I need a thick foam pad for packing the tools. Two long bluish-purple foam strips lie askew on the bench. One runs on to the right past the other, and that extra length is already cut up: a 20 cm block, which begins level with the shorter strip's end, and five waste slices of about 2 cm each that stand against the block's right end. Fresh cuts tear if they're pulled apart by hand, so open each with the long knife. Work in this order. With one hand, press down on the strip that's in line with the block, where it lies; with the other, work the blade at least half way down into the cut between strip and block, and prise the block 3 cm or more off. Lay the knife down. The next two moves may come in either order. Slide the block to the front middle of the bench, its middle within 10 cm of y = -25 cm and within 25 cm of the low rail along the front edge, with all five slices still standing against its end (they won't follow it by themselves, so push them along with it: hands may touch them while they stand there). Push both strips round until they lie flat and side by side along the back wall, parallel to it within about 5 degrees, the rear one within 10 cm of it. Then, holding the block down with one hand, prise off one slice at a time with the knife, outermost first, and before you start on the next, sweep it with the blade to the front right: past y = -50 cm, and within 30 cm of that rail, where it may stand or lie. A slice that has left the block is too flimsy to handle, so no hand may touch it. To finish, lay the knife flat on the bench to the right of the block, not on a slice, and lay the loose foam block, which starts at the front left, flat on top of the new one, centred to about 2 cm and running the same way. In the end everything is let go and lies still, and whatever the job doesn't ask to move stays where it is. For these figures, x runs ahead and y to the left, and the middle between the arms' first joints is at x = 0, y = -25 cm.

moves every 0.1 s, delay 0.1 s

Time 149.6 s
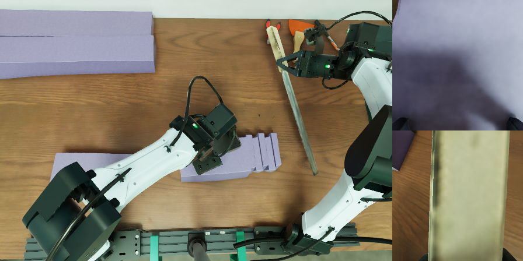C572 R568664356426553541566566536031 L517686289519598507538499408051

R471462516490505532490 L497505499
R474469515489502531490 L498505499
R476477514487499530490 L497505499
R479490515486496528490 L497505499
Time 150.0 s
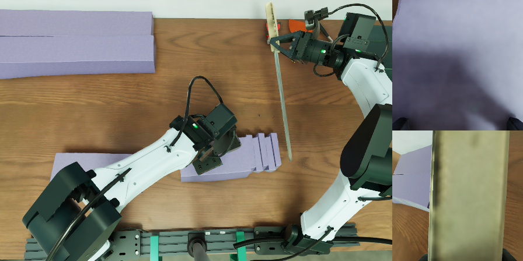C572 R560653365417532547550580534031 L517686289519598507538499408051

R482499515486495525490 L498505499
R486501511487495521490 L497505499
R490502508489495516490 L497505499
R492502506492495513490 L497505499
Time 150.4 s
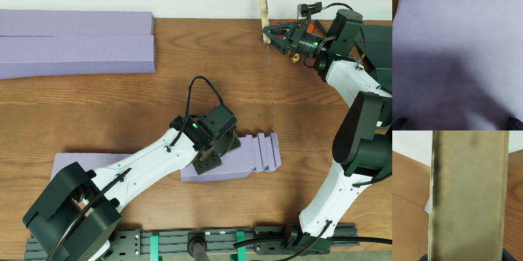C572 R555653371411515543531590531031 L517686289519598507538499408051

R494503506495495510490 L497505499
R495502505495496508490 L497505499
R496501505496496507490 L497505499
R496497507499497506490 L497505499
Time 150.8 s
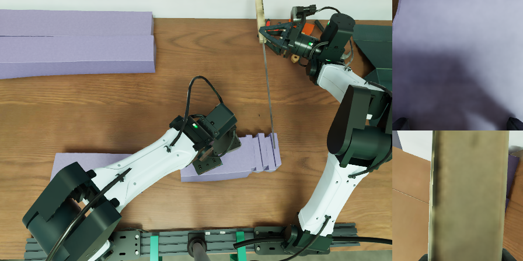C572 R553656373409508540521593529031 L517686289519598507538499408051

R496497508500497505490 L497505499
R496496509500497505490 L498505499
R498493507500498503490 L497505499
R500490505 L497505499
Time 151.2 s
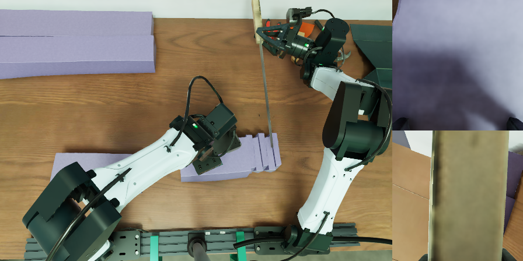C572 R552658375407504538516594529031 L517686289519598507538499408051

R501488505 L497505499
R501487505 L497505499
R501487505503500500490 L497505499
R501488505503500500490 L497505499
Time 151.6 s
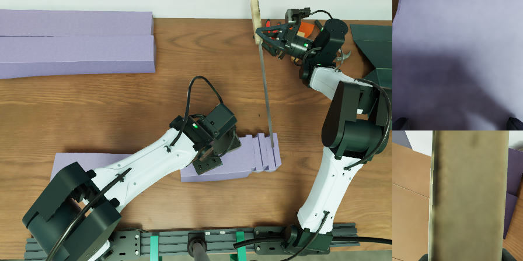C572 R552658375407503537514595527031 L517686289519598507538500408051

R501490504503500500490 L497505499
R501494502 L497505499
R501498501 L498505499
L497505499
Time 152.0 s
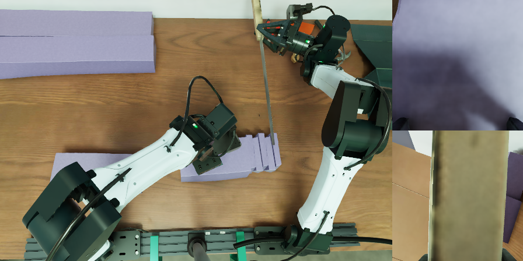C572 R552656376407502537514595529031 L517686289519598507538500408051

L497505499
L497505499
L497505499
L497505499
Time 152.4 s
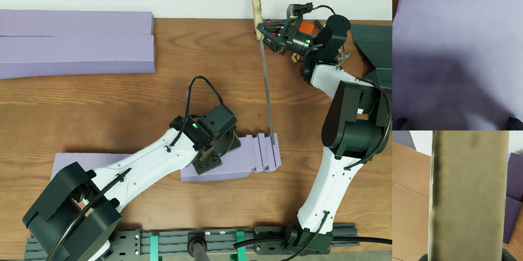C572 R552656376407502537514594530031 L517686289519598507538500408051

L497505499
L497505499
L497505499
R502500499 L497505499
R504501498 L497505499
R506502496 L497505499
R506503495 L497505499
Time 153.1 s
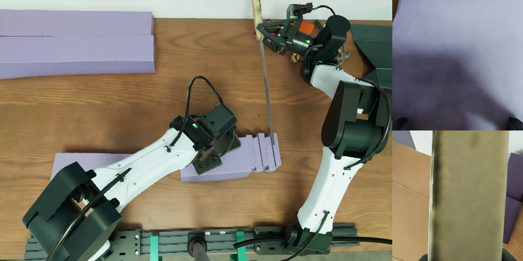C572 R552656376407502537514594531031 L517686289519598507538500408051

R506504495 L498505499
R506504496 L497505499
R505504497 L497505499
R504505497 L497505499
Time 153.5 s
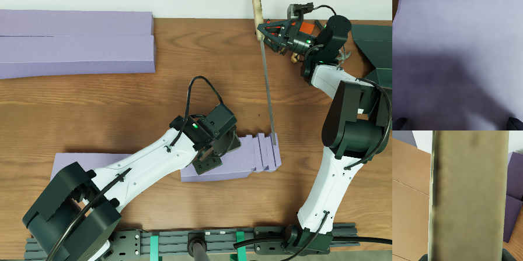C572 R552655375407502536514594532031 L517686289519598507538500408051

R504505497 L497505499
R504505497 L497505499
R504505497 L497505499
R503503497 L497505499
R501501498 L497505499
L497505499
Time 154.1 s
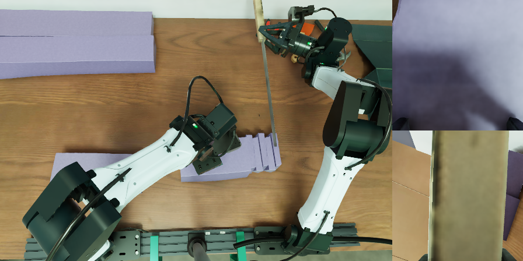C572 R553657375407502537514595530031 L517686289519598507538500408051

R499497499 L497505499
R499497499 L497505499
R499497500 L497505499
R499496500 L498505499
R499496500 L497505499
R499496500 L497505499
R499497500 L497505499
R499496500 L497505499
R499496500 L497505499
R499497500 L497505499
R499497500 L497505499
R499497500 L497505499
R499497500 L497505499
R500497500 L497505499
R500497500 L497505499
R500503500 L497505499
R500507500 L497505499
R500511500 L497505499
R500513500 L497505499
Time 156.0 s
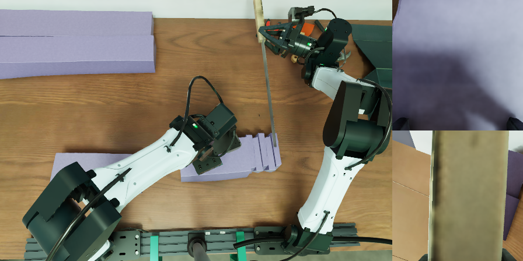C572 R553657375407502537514594531031 L517686289519598507538500408051

R500517500 L497505499
R500520500 L497506499
R500524500497500500490 L497505499
R501528500496500501490 L497505499
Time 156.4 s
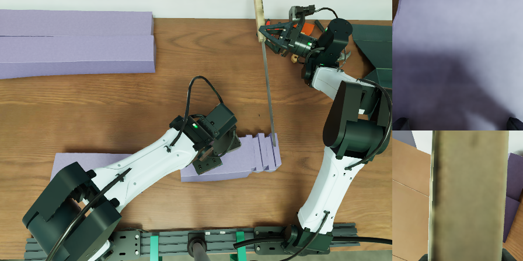C572 R553656375407501537514593533031 L517686289519598507538500408051

R501530500496500501490 L497505499
R500531500495500501490 L497505499
R500533500492500501490 L497505499
R500531500493500501490 L497505499
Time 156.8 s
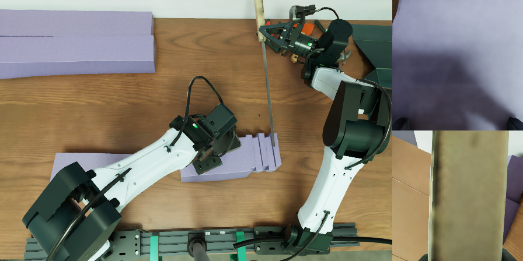C572 R553656375407501537515592536031 L517686289519598507538500408051

R500530500493500501490 L497505499
R501529500494500501490 L497505499
R501529501494500501490 L497505499
R500525500495500501490 L497505499
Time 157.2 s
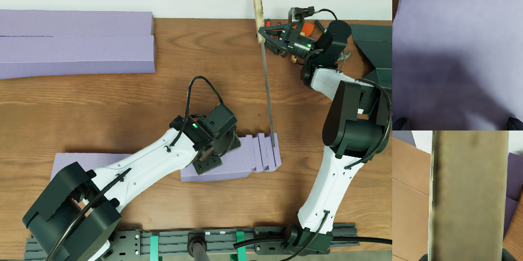C572 R553659375407501537514593533031 L517686289519598507538500408051

R500515500497500500490 L497505499
R500503500 L497505499
R500498501 L497505499
R500497501 L497505499
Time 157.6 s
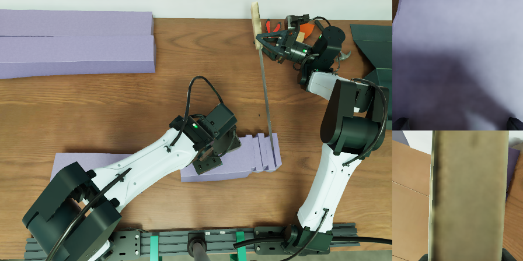C572 R553664374407502536514595529031 L517686289519598507538500408051

R500497501 L497505499
R500497501 L497505499
R500497501 L497505499
R500496501 L497505499
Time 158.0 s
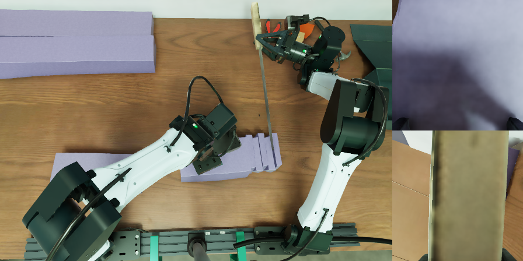C572 R553665374407503536514595529031 L517686289519598507538500408051

R501496501 L497505498
R500496501 L497505499
R500496501 L497505499
R500496501 L497505499
R500496501 L497505498
R500496501 L497505498
R500496501 L497505499
R500496501 L497505499
R500496501 L497505499
R501497500 L497505499
R500498500 L497505498
L497505499
R502506490 L497505499
R505514480 L497505499
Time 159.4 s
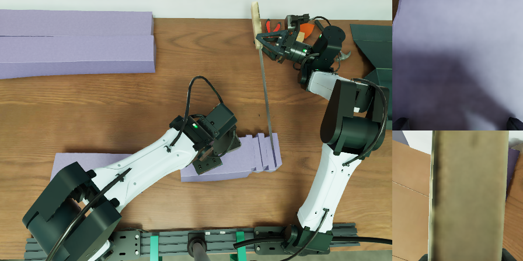C572 R553664374407503536514594530031 L517686289519598507538500408051

R506524471 L497505499
R509527466 L497505498
R509519476 L497505499
R507513485 L497505499
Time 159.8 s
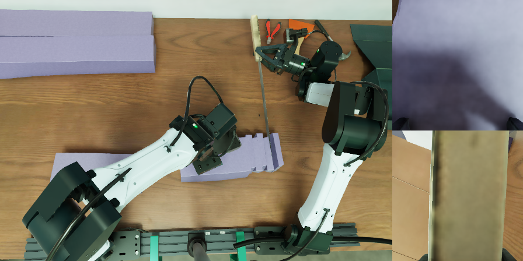C572 R554672367407502537514594530031 L517686289519598507538500408051

R515505492500502500490 L497505499
R524506493499504500490 L497505499
R534507494498507500490 L497505499
R539506494499508500490 L497505498
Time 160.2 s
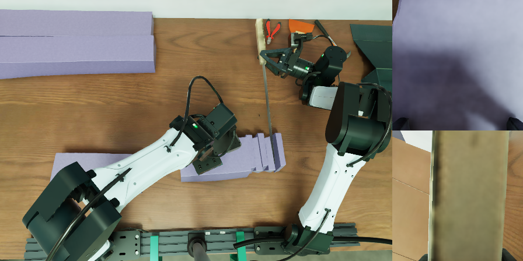C572 R559672366408502539515594531031 L517686289519598507538500408051

R538505493498508500490 L497505498
R536504493498507500490 L497505499
R535504492499507500490 L497505499
R535501491500507499490 L497505499
